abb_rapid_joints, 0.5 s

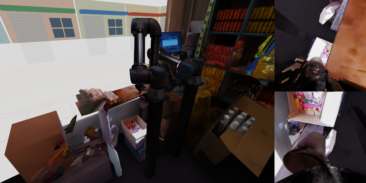R joints 97 -9 133 -223 -49 -88, 300 104 -67, 6 67 -74, -98 -10 -16, 10. L joints 55 -51 143 -182 -90 33, 362 147 41, 0 0 -100, 93 38 0, 1. Camera -638 843 717, 73 -48 -48, -55 -83 0
T_ROB_R: MoveAbsJ [96.9,-9.5,132.8,-223.1,-49.3,-88.1], vmax, fine, tool0;
T_ROB_R: g_MoveTo 9.8;
T_ROB_L: MoveAbsJ [54.5,-50.7,143.5,-182.4,-89.5,33.1], vmax, fine, tool0;
T_ROB_L: g_MoveTo 0.8;

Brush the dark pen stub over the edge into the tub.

T_ROB_R: MoveAbsJ [96.2,-10.0,133.6,-223.1,-50.3,-89.1], vmax, fine, tool0;
T_ROB_R: g_MoveTo 0.0;
T_ROB_L: g_MoveTo 0.0;
